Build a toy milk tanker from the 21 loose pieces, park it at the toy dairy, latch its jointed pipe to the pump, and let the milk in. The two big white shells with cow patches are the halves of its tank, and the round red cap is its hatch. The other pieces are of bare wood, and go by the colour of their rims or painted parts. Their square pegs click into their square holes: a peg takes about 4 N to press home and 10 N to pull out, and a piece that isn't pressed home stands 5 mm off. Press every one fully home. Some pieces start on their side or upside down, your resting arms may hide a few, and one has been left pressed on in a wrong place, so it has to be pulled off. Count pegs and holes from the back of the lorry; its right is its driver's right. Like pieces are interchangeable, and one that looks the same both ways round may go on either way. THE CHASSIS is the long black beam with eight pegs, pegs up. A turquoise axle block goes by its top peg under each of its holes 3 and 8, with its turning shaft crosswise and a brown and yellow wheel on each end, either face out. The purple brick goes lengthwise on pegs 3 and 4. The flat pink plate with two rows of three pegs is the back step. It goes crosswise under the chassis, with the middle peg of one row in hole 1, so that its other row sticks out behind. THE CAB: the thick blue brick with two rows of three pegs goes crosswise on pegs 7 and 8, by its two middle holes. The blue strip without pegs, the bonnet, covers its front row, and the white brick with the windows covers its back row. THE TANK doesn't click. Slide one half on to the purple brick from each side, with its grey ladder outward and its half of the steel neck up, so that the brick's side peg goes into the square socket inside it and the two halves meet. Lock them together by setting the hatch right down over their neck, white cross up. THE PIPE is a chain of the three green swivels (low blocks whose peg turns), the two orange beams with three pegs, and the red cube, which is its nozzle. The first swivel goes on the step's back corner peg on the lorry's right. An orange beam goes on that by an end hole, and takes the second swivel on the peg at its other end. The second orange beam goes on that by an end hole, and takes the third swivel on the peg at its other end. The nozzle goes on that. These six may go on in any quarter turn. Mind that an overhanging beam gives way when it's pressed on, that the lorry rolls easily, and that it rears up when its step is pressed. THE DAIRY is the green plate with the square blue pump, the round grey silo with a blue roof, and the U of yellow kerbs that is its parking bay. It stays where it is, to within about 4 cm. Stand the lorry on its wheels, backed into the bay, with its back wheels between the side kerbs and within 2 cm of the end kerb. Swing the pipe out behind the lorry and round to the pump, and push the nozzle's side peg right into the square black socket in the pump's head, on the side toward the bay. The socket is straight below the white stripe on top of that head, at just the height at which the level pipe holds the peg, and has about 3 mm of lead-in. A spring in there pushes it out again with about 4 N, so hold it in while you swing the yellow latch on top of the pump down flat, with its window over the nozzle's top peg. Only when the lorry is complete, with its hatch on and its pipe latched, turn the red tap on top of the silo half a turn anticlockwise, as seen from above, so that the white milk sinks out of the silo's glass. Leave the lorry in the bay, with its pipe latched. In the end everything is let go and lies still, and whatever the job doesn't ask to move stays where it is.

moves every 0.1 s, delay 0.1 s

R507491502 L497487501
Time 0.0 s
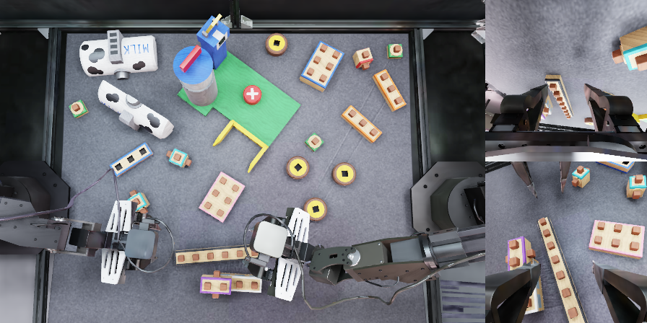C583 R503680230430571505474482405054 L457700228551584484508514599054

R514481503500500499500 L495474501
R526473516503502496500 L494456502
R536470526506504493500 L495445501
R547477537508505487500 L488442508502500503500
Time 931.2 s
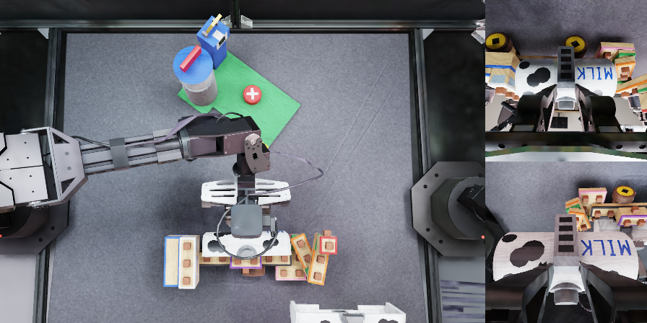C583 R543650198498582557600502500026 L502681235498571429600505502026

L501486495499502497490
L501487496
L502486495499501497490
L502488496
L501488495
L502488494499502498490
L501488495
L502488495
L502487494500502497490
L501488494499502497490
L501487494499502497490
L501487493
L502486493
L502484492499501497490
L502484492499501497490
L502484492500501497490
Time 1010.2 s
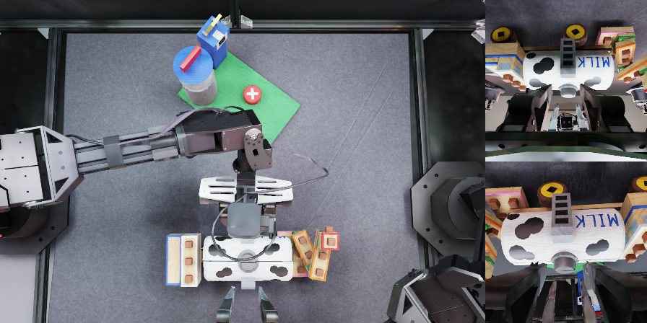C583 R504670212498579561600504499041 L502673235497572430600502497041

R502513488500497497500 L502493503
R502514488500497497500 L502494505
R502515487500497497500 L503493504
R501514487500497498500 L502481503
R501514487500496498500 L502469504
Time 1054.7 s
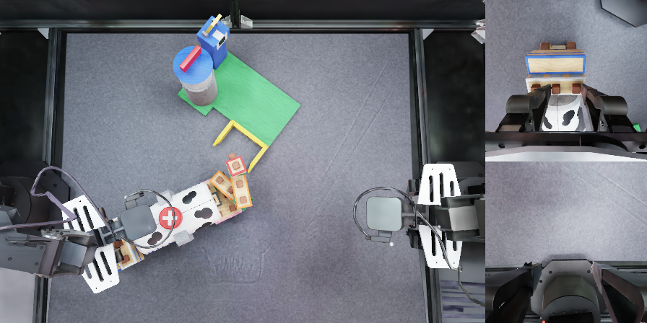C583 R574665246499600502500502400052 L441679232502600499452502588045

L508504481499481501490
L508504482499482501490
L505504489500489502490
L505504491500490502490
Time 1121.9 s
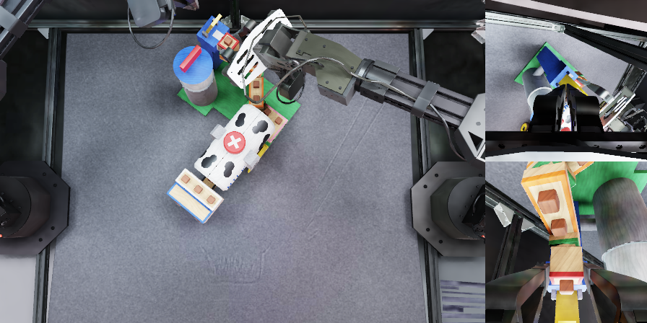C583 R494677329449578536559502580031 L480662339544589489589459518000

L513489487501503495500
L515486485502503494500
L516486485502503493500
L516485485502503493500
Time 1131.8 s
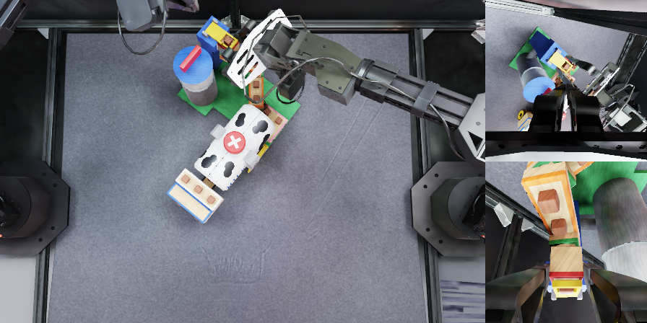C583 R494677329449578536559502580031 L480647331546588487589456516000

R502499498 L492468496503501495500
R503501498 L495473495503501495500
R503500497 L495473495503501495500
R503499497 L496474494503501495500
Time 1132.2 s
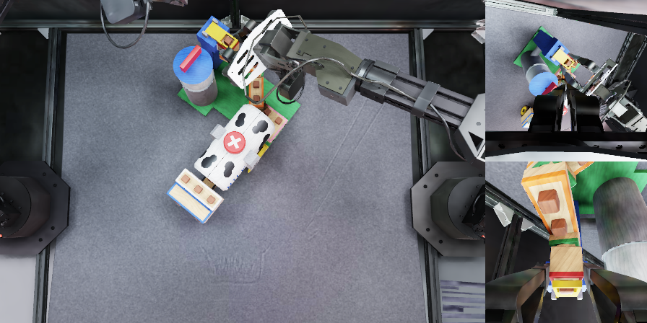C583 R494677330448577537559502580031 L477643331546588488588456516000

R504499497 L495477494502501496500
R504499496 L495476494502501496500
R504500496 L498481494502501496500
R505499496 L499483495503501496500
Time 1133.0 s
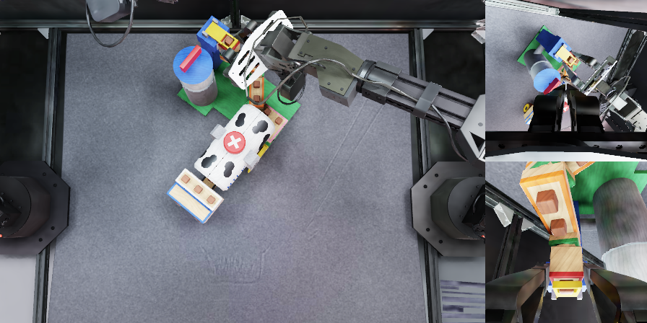C583 R494677329448577537559502581031 L474641330547588488588455516000

R505500498 L502486495502501496500
R504499497 L503486495502501496500
R505499497 L502487496502501496500
R504500497 L502485495502501496500
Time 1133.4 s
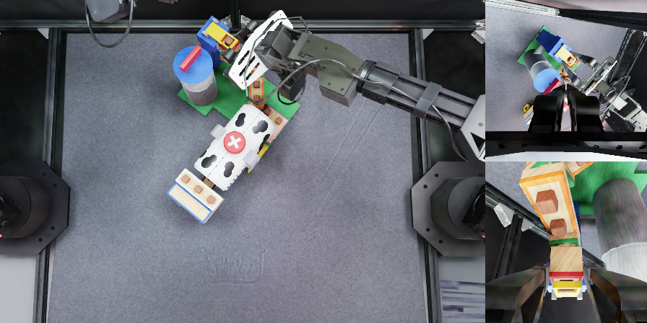C583 R494677329448577537559502581031 L474641330547588488588455516000

R504499497 L503486495502501496500
R503499497 L502486496501501497500
R504500497 L502484495502501496500
R503500496 L503486496502501496500
R503499497 L503486497502501496500
R504500498 L502486496502501496500
R504500497 L503486496502501496500
R504499497 L503486496502501496500
R504499496 L503486496502500496500
R503500496 L502485496502500496500
R504499497 L502487496501501496500
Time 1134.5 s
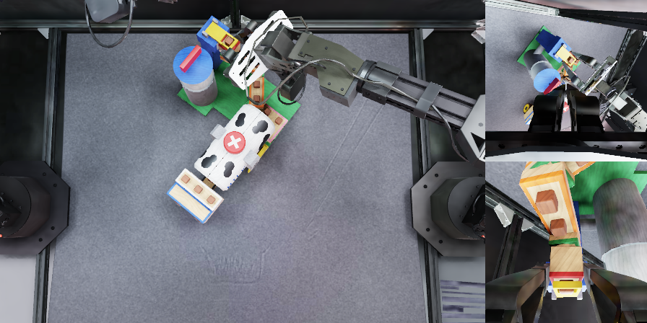C583 R494677329448577537559502581031 L474641330547588488588455515000

R504500497 L502487495501501497500
R503498496 L502486496501500497500
R503497497 L502487496502501497500
R503498497 L503487496502501496500
R503500497 L503486497502501496500
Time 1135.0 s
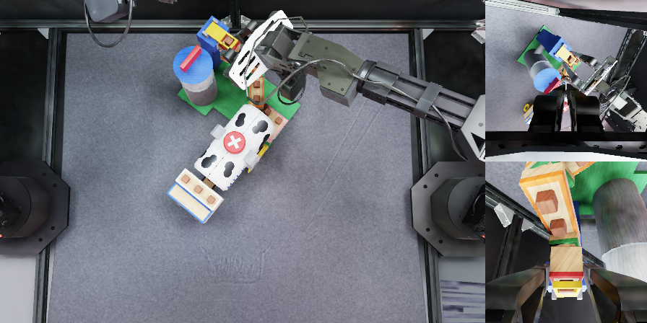C583 R494677329448577537559502581031 L474641330547588488588455516000

R503498497 L503487496502500496500
R503498497 L502485496502501496500
R504500497 L503486496502501496500
R503499497 L502487496502501497500
R503499497 L503486496502501496500
R503498496 L503486495502501496500
R504499497 L503485495502501497500
R503499496 L503486495501501497500
R503499496 L503487496501501496500
R504500497 L504486495502501496500
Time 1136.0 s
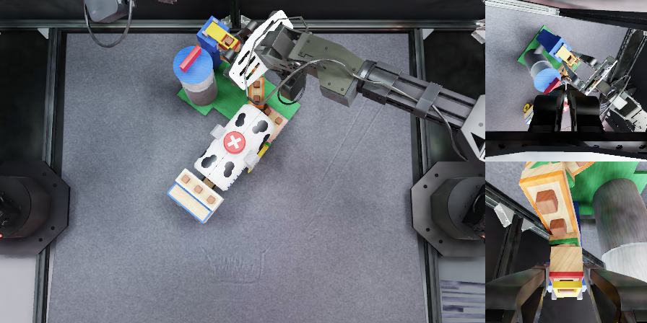C583 R494677329448577537559502581031 L473641330547588488588455516000

R504499497 L504486496502501496500
R504498497 L503487496502501496500
R503500496 L503486496502501496500
R504499498 L503486497502500496500
R503499496 L502487496502501497500
R504499497 L502487496502501497500
R504499497 L503486496502501496500
R505500496 L503486495502501496500
R506500496 L503486496502501496500
R506500495 L502487496502501497500
R506500495 L503487495501501497500
R506498496 L503486495501501497500
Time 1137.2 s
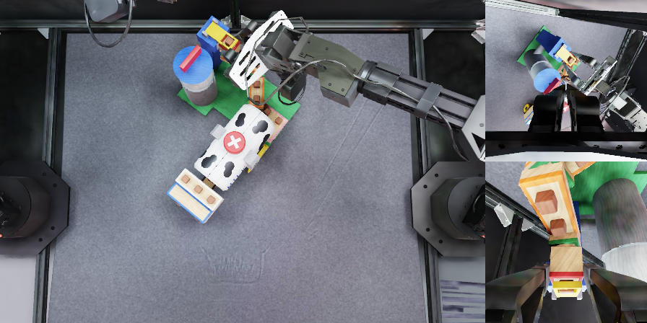C583 R494677329448577537559502581031 L473641330547588488588455516000

R505498495 L503485496502501496500
R506499495 L504487497502501496500
R505500495 L504487497502501496500
R506500496 L503487497502500496500
R505499496 L504487497502500496500
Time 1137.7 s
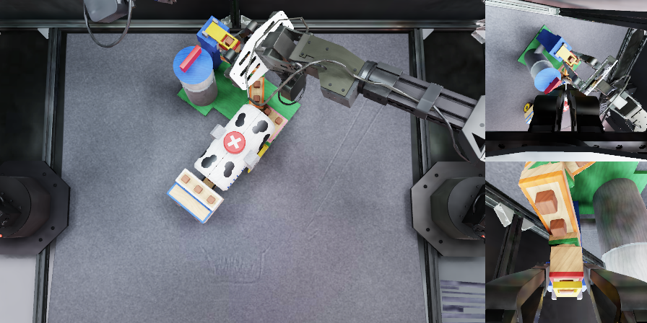C583 R494677329447577537559502581031 L473641330547588488588455516000

R505500495 L503487496502501496500
R505499496 L502488495501501497500
R505498496 L502487496501501497500
R506499495 L503487495501501497500
R505499495 L503486496502501496500
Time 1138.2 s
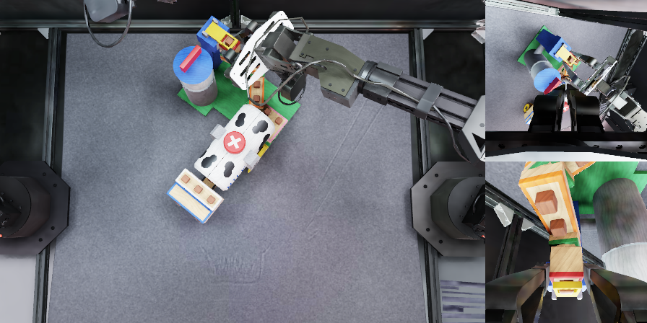C583 R494677329447577537559502581031 L473641330546588488588455516000

R506499497 L504487497502501496500
R505499496 L504486497502500496500
R505499496 L503487496502500496500
R505497496 L502487497502501496500
R505500496 L503487495501501497500
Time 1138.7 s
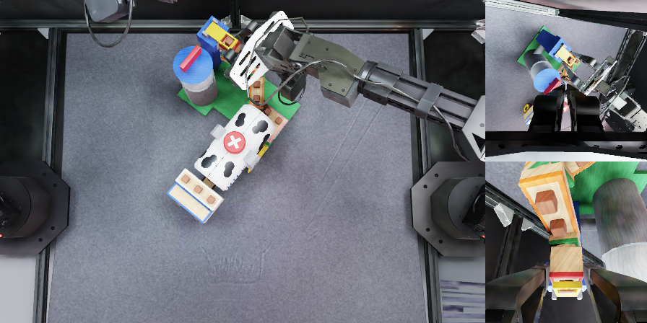C583 R494677329447577537559502581031 L474641330547588488588455516000

R505499496 L503486495501501497500
R506500495 L503486496502501496500
R505498496 L503486497502501496500
R507500496 L504488496501501496500
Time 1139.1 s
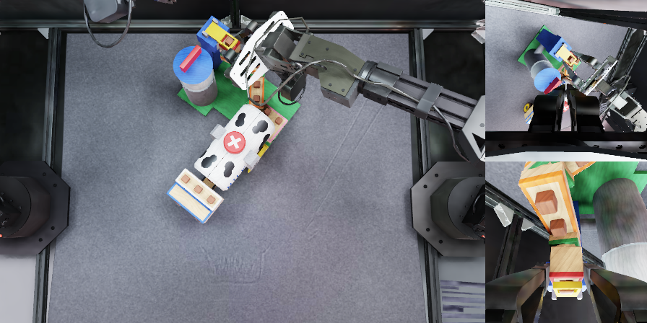C583 R494677329447577537559502581031 L473641330547588488588455516000

R505500495 L502487497502500497500
R505499496 L503487497502501496500
R505499496 L503487496502501496500
R505500495 L503486496502501496500
R505500495 L502486496502500497500
R505499496 L502487496501501497500
R505499496 L503487496501501497500
R504498496 L503486496502501496500
R505498496 L504486497502501496500
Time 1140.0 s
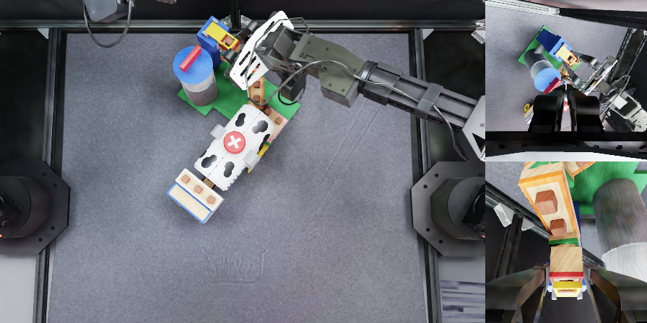C583 R494677329447577537559502581031 L473641330546588488588455515000

R506500495 L503486496502501496500
R505498495 L504487495502501496500
R505499496 L504488496501501496500
R505499496 L503487495501501496500
R506500496 L503488495502501497500
R505499495 L502488496502501497500
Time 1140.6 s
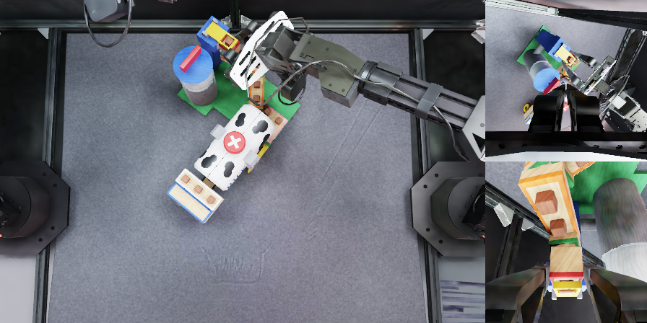C583 R494677329447577537559502581031 L473641330547588488588455515000

R506501495 L503487495501501497500
R506499496 L502488496501501497500
R506499496 L503488496502501497500
R505499496 L503488497502500496500
R504498495 L503487497502500496500
R506500495 L503486496502501496500
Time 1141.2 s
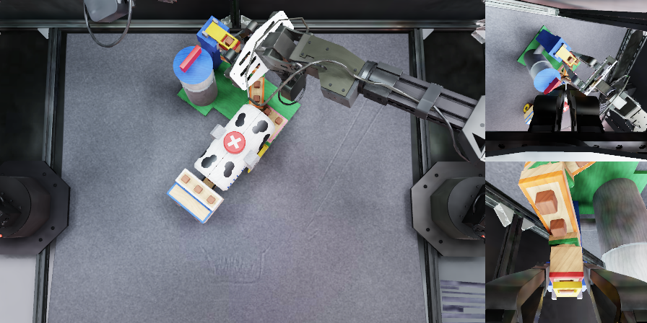C583 R494677329447577537559502581031 L474641330547588488588455516000

R505499496 L503487495501501497500
R506500495 L503487495501501497500
R506499495 L503486495502501496500
R506499494 L504487496502501496500
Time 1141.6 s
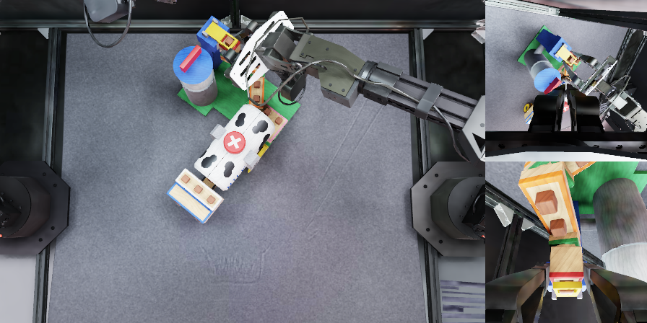C583 R494677329447577537559502581031 L473641330547588488588455516000

R508499494 L503486496502501496500
R508499492 L503487495502501497500
R508499494 L503487495501501497500
R507497494 L503487496502501496500
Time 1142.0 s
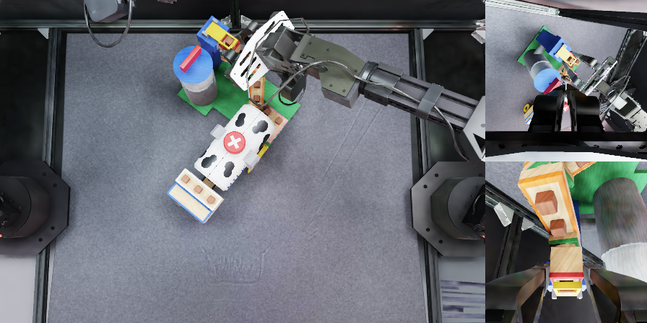C583 R494677329447576537559502581031 L473641330547588488588455516000

R508498495 L504486496502501496500
R507499494 L503486496502501496500
R507499494 L503487495501501497500
R507499494 L504487495502501496500
R507499494 L503486496502501496500
R507498493 L503486496502501496500
R508499494 L502486495501501497500
R506498493 L503486495501501496500
R507499494 L503486496502501496500
R507498493 L504486496502501496500
R507498494 L503486496502501496500
R508500493 L503486496502501496500
R507497494 L503487496502501497500
R507499494 L503487496502501497500
R507499494 L503485495502501496500
R508499494 L503487497502501496500
R507499494 L503486496502501496500
R507500493 L503486496502501496500
R507500494 L504487496501501496500
R506499493 L503486496502501497500
R507497494 L503486495502501496500
R507499493 L503487497502500496500
R507498494 L503487496502501496500
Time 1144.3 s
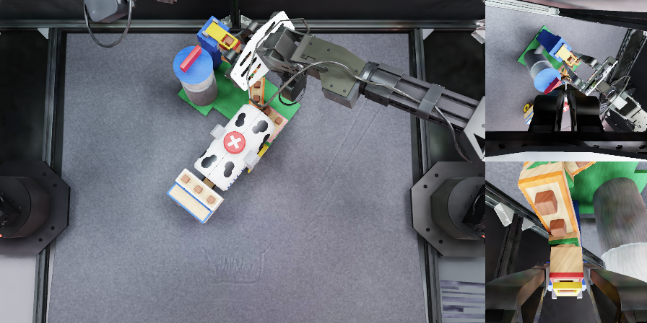C583 R494677329447576537559502581031 L473641330547588488588455516000

R507498494 L503487496501501497500
R507499493 L503486495501501497500
R507500494 L503487495502501497500
R507498494 L503486497502501496500
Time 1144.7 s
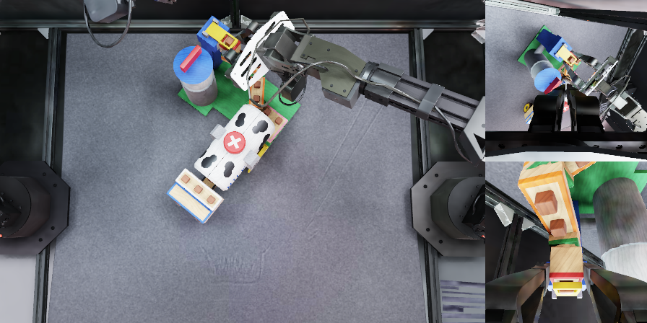C583 R494677329447576537559502581031 L473641330546588488588455516000

R507498494 L504486497502500496500
R505499495 L503487496502501496500
R504499498 L503486497502501496500
R504500498 L503485496502501496500
R502500500 L503487496502501497500
R502500500500500499515 L504487496502501496500
R502500500500500499515 L503488496501500497500
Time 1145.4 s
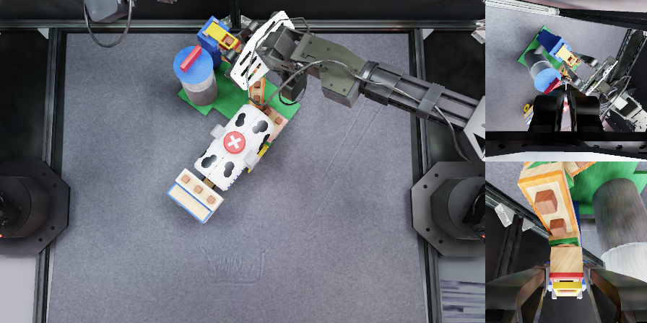C583 R495677329448577537559502581031 L473641330547588488588455516000

R502501499499500499513 L504487496502501496500
R502501498 L504486496502501496500
R500498496 L503487496502501496500
R499500496 L503487496502501497500
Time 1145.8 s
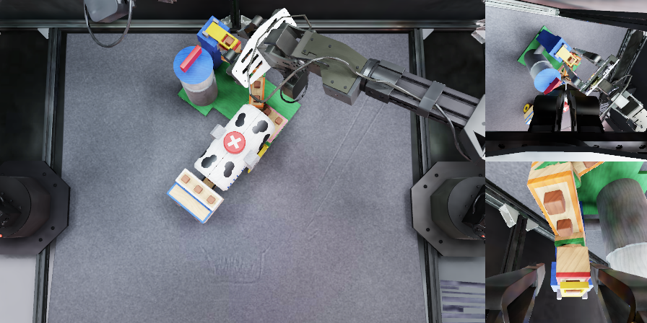C583 R496677330448577537560501580044 L473641330547588488588455516000

R499499496 L503487496501501496500
R499500495 L504487495502501496500
R499500496 L503486496502501496500
R499500495 L502487496502501497500
R500500495 L503487495501501497500
R504494491 L502487497502501497500
R508486488 L504486496502501496500
R511479485 L504487496502501496500
R514477484 L503487497502501496500
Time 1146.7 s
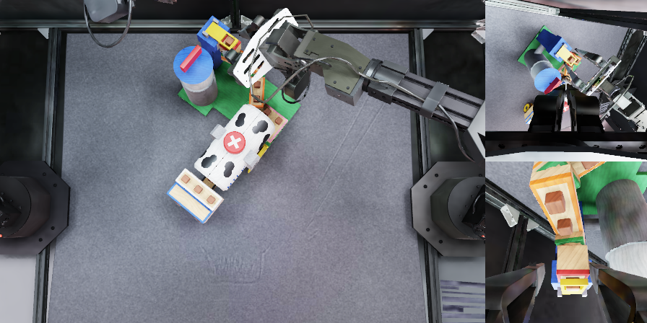C583 R497675329448577537560501580045 L473641330547588488588455516000

R514478484 L503487496502501497500
R513481483 L503486496502501496500
R508487487 L504487496502501496500
R505495490 L503486495501501496500
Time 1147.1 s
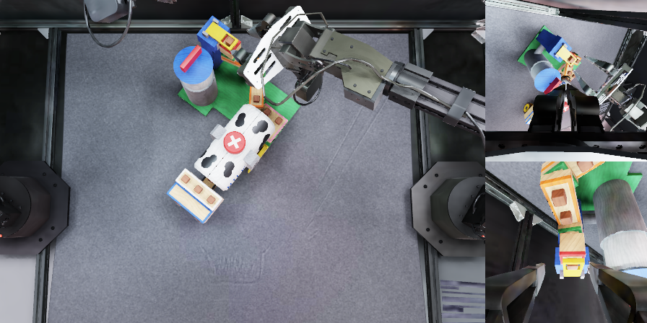C583 R501668327448577538560501580045 L473641330547588488588455516000

R502499491 L503487496502501496500
R502499492 L503486496502501496500
R502498492 L503487496502501497500
R502498492 L502486496501501497500
R501498491 L503487495501501497500
R502499492 L503487496502501496500
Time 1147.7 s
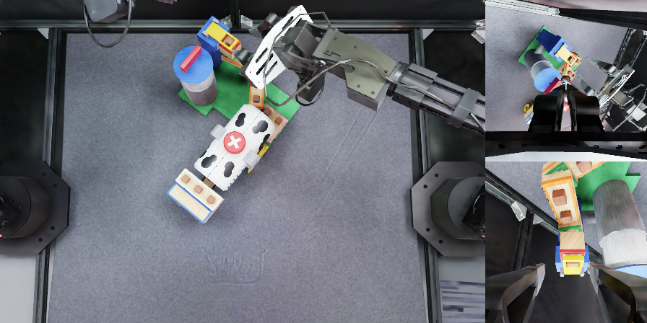C583 R501668326448577538560501580045 L473641330547588488588455515000

R501499492 L504487496502500496500
R500498491 L504487497502501496500
R501499492 L503487496502501497500
R501498491 L503487495502501497500
